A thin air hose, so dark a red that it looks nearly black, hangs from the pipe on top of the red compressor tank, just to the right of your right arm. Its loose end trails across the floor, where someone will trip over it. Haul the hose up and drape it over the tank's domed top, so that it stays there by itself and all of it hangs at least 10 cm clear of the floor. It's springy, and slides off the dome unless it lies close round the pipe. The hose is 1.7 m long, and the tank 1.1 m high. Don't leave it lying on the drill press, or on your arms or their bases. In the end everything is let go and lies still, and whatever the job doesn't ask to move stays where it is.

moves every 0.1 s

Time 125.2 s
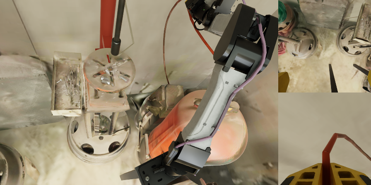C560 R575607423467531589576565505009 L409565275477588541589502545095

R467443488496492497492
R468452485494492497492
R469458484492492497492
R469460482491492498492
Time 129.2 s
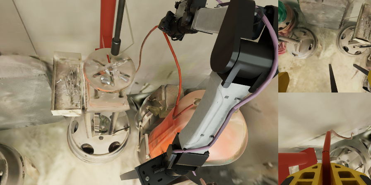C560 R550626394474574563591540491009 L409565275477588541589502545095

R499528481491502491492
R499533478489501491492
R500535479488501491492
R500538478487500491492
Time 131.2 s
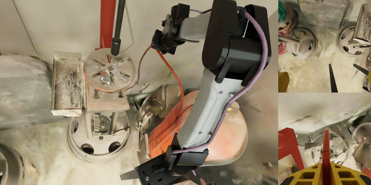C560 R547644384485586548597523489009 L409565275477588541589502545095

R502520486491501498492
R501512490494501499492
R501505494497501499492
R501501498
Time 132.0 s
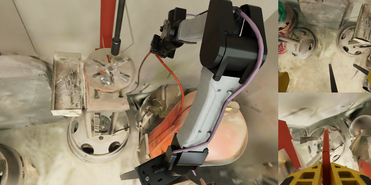C560 R548648381487590542597520487009 L409565275477588541589502545095

hold
hold
hold
hold
hold
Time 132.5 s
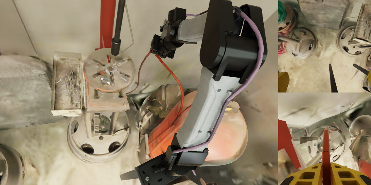C560 R548648381487590542597520487009 L409565275477588541589502545095

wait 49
R500514495496499500492
R500528489492498499492
R500535487490497499492
R500545482487496498492
R500548480485495497492
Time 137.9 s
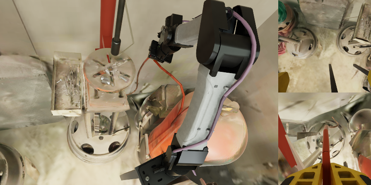C560 R548656379487592536597519486009 L409565275477588541589502545095

R500542481487495497492
R501544478486495497492
R501545473484495497492
R501542475485495497492
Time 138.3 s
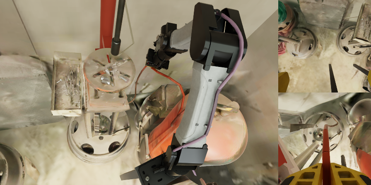C560 R547668375487595527598517487009 L409565275477588541589502545095

R502544470484495496492
R503545467484494496492
R503541468485494496492
R504542465485494496492
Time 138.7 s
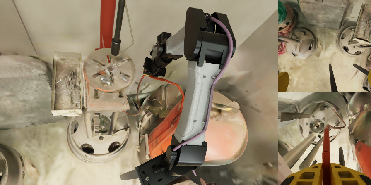C560 R547679369487598517598516489009 L409565275477588541589502545095

R505542463485494496492
R506538466486494495492
R506539463486493495492
R507539462486493495492
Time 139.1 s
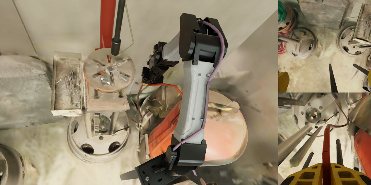C560 R547689362487599507599513491009 L409565275477588541589502545095

R507535464488493496492
R507538461487493496492
R507539459487492496492
R507536460487493496492
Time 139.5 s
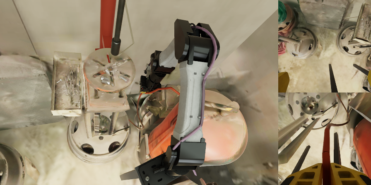C560 R547698354488599498599512494009 L409565275477588541589502545095

R507538458487492496492
R508538459488492496492
R507534464489492496492
R507536464489492496492
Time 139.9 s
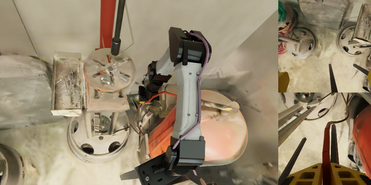C560 R548708345490599489599510496009 L409565275477588541589502545095

R507537465490492496492
R507532470492493496492
R507535467492492496492
R506537467492492496492
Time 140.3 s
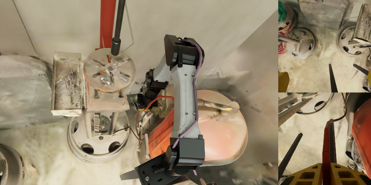C560 R549718338492598484600508499009 L409565275477588541589502545095

R506532472493492497492
R506534469493492497492
R506536468493492497492
R505531473494493497492
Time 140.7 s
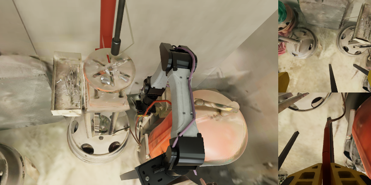C560 R549728333494598482600506501009 L409565275477588541589502545095

R505533469493492497492
R505535467493492497492
R505529472494492497492
R505531467493492497492
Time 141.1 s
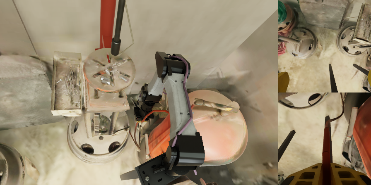C560 R550738328496598480600505504009 L409565275477588541589502545095

R505533465492491497492
R504528472493492498492
R504529469493492498492
R503526469493493498492
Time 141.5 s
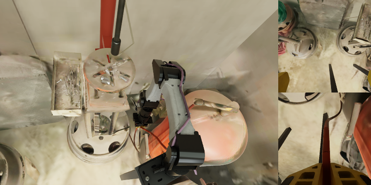C560 R550747324498597478600504507009 L409565275477588541589502545095

R503527471493493498492
R502519473493493498492
R502516473493494498492
R502514475493494498492
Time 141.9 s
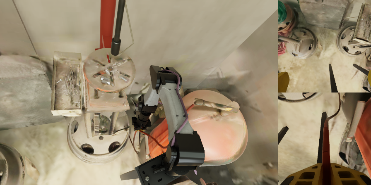C560 R551753321499597477600503509009 L409565275477588541589502545095

R503515476493494498492
R503513474493494498492
R503511473492494498492
R502510474492494499492
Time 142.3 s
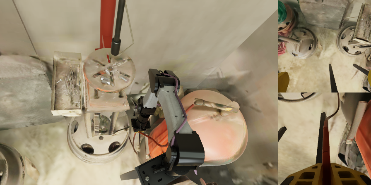C560 R551757319500597477599502511009 L409565275477588541589502545095

R502510475492495499492
R502509474492495499492
R502507473492495499492
R502505473492495499492
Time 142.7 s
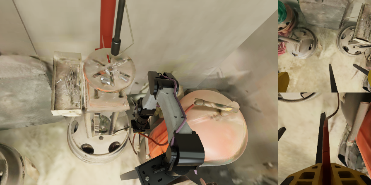C560 R551759319500597477599502511009 L409565275477588541589502545095

R502503475492495498492
R502502477492495498492
R502502478493495499492
R502502477493496499492
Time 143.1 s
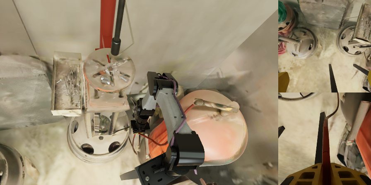C560 R551759318501597476599502513009 L409565275477588541589502545095

R502501478493496499492
R502500482494497499492
R501499490496498500492
R501499497
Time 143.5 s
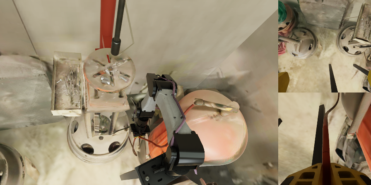C560 R551760313502596471599502516009 L409565275477588541589502545095

hold
hold
hold
hold
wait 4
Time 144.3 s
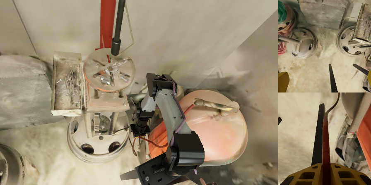C560 R551759312502595470599503516009 L409565275477588541589502545095

R499500501501501500514
hold
hold
R499500503501501500490
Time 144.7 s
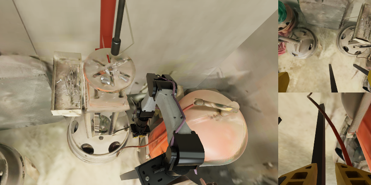C560 R551759312503595470599502516019 L409565275477588541589502545095

R499500503501501500490
R499500502501501500494
hold
R500500503
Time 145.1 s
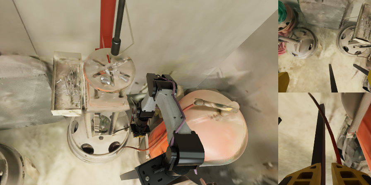C560 R551760312503596471599502516012 L409565275477588541589502545095

R500500504
R500500503
R499500502
hold
hold
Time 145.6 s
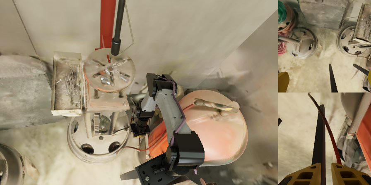C560 R551760313503596471599502516012 L409565275477588541589502545095

hold
R500499501500500500510
R500499501500500500510
R500500501500500500506
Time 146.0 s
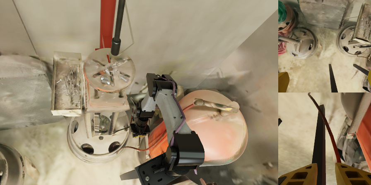C560 R551760313503596471599502516021 L409565275477588541589502545095

hold
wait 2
R502487505494498499509
R503475511489497498509
R504463518485496497505
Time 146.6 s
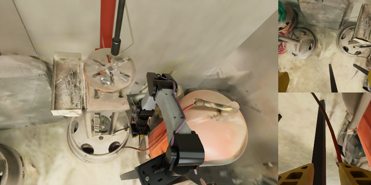C560 R551757313503594465599503516029 L409565275477588541589502545095

R506456526484495496500
R507453525482494495508
R508452515479493495508
R509451505476493494517
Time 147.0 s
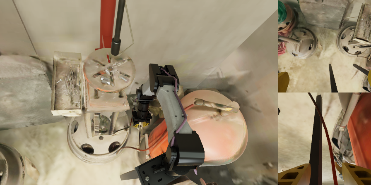C560 R552746326507590456598501518040 L409565275477588541589502545095

R509449499473493494514
R507460493478494496507
R506473485483495497500
R505486470485495498500
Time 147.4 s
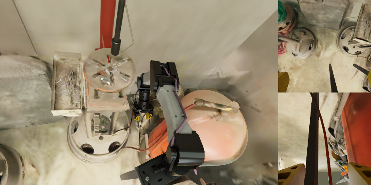C560 R554737331511584446598500520050 L409565275477588541589502545095

R504491472487496499500
R503494481491496499500
R502496486493496500500
R502498489495497500500
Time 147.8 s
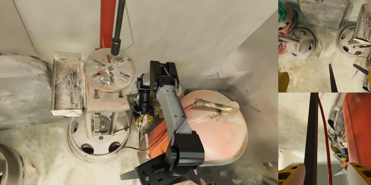C560 R554735327512580441598501522050 L409565275477588541589502545095

R501500492497498500500
R501501494
R500502496
R500501498
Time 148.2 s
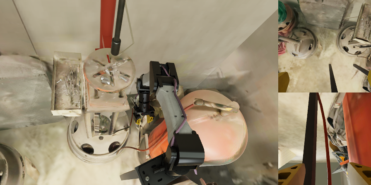C560 R555735325513578439597501523050 L409565275477588541589502545095

R500501498
hold
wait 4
R500501502
R502502489501492500500
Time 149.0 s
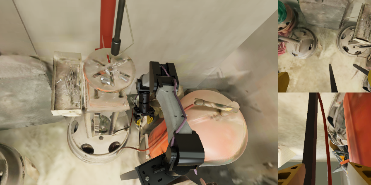C560 R555735324514578439597502524050 L409565275477588541589502545095

R503503476501484500500
R504502469502477501500
R504501481506474502500
R503503513512481502500
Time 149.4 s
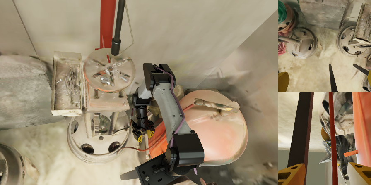C560 R556734302526570434590506542050 L409565275477588541589502545095

R502505525514482503500
R501505525514483503500
R501502514511483503500
R500500510508487502500
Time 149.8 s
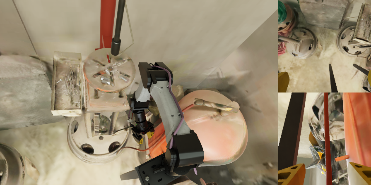C560 R558736300535575444582505557050 L409565275477588541589502545095

R500502511508489502495
R499502516508491502495
R498501513507491501500
R497500508505491501500
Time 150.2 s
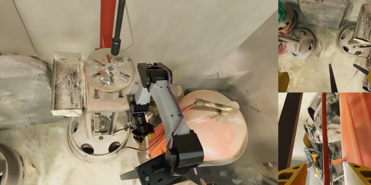C560 R559737300537578449578503562046 L409565275477588541589502545095

R497499504504490501500
R497499500503490500500
R497499496502489500500
R496499495501489500500
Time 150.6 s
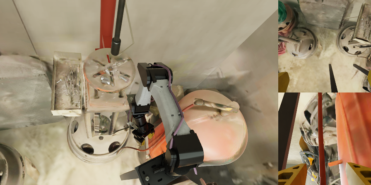C560 R560737301538580454576501565046 L409565275477588541589502545095

R495498493499490500500
R495497492498492499500
R494499496499493500500
R500500500500500500500
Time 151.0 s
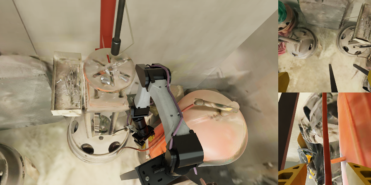C560 R560736297540579453573503568046 L409565275477588541589502545095

R500500500500500500500
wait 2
R504506497504503502492
R509512493507505504492
R511517490506504504491
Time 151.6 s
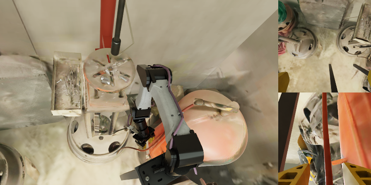C560 R561737295538580454575502566037 L409565275477588541589502545095

R512521490504503502495
R509523496502500500494
R507521501501498498500
R506516504500497497500
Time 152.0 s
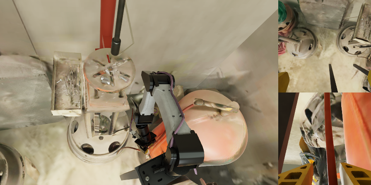C560 R564744291538580454576502565031 L409565275477588541589502545095

R505508504500498498500
R505504500498498498495
R505504497497498498495
R505506496497498497500
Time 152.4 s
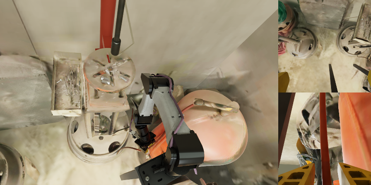C560 R565747291540580454574501567027 L409565275477588541589502545095

R506505494496499497500
R506504494496499497500
R505503496497499497500
R504500498498499498474
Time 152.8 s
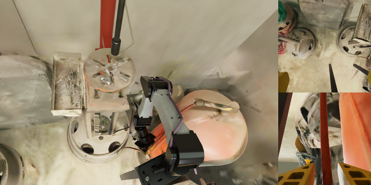C560 R566750290542578453574501568018 L409565275477588541589502545095

R503498499498499499474
R503498500498500499491
R502498500499500499492
R502498500499500499492
